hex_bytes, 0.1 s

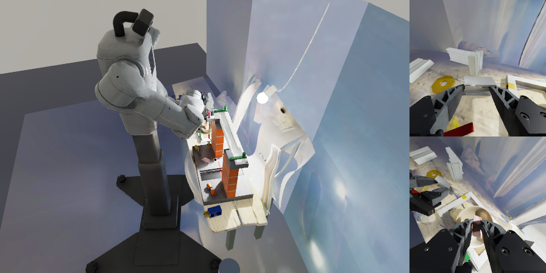R 12 960 1163, 33 83 45, 90 -13 -42, 17. L -41 1025 1332, 72 50 48, 56 0 -83, 48. Camera 1058, 0 69 73, 100 0 0

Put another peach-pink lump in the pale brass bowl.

7F18008288047F07FC9EF800800800800800800F22
